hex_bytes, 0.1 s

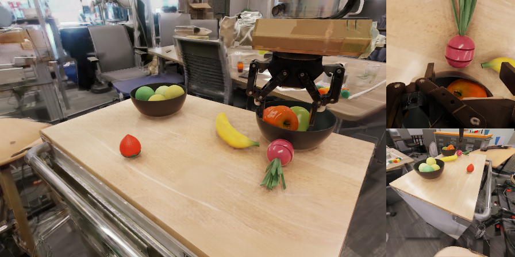R 163 193 387, 0 100 0, -93 0 37, 81. Camera 292, -2 47 88, 100 3 0

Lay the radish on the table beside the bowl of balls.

8027F982180380180F157
